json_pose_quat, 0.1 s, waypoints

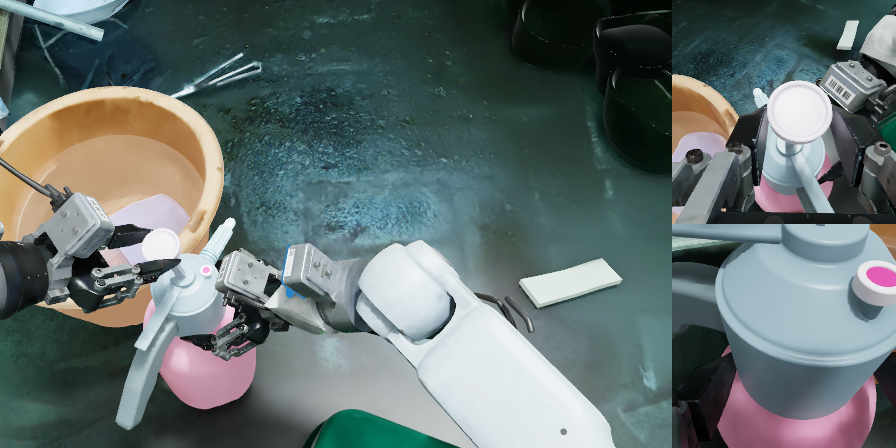R 517 139 229, 22 80 -56, 97 -21 8, 81. L 506 148 396, 47 -64 -61, -81 -58 -1, 38. Camera 95 -18 1179, 49 -1 -87, -3 -100 0
{"right": {"position": [0.517, 0.139, 0.229], "rotation": [0.267, -0.676, -0.568, -0.387], "gripper": 0.081}, "left": {"position": [0.506, 0.148, 0.396], "rotation": [0.197, 0.797, -0.412, 0.395], "gripper": 0.038}}

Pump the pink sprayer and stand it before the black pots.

{"right": {"position": [0.517, 0.141, 0.229], "rotation": [0.265, -0.674, -0.569, -0.390], "gripper": 0.051}, "left": {"position": [0.508, 0.148, 0.368], "rotation": [0.204, 0.799, -0.409, 0.391], "gripper": 0.020}}
